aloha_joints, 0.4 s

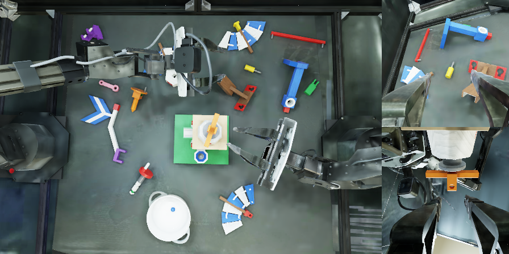R joints 15 -8 65 -139 64 -21, 25 -87 206, 35 94 0, -94 35 0, 27. L joints 29 18 22 49 -27 -22, 210 -63 141, 13 -93 -35, -96 -3 -26, 50. Camera 2 -4 694, 9 2 -100, 1 -100 -2
[0.511, 0.308, 0.388, 0.847, -0.473, -0.388, 0.83, 0.260, -0.135, 1.129, -2.425, 1.120, -0.365, 0.45]

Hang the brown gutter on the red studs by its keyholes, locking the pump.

[0.663, 0.516, 0.244, 1.207, -0.881, -0.599, 0.83, 0.260, -0.135, 1.129, -2.425, 1.120, -0.365, 0.46]
